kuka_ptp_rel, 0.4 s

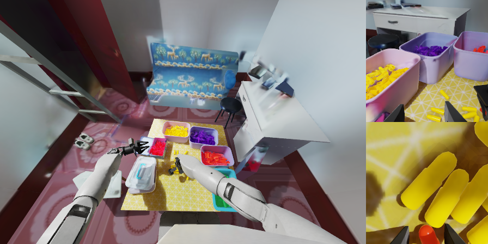R joints -26 -4 66 48 52 -15 58, 456 73 13, 0 0 -100, 87 50 0, 30. L joints 9 35 -15 -56 35 -27 75, 554 317 254, 37 -92 -9, -93 -37 -1, 34. Torso joints -268. Base. Camera 159 61 1003, 63 0 -78, 0 -100 0

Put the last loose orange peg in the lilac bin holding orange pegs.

R: PTP_REL {A1 -0.10, A2 0.23, A3 -0.09, A4 -0.16, A5 0.00, A6 0.05, A7 -0.07}
R: GRIP(29.7)
L: GRIP(35.0)
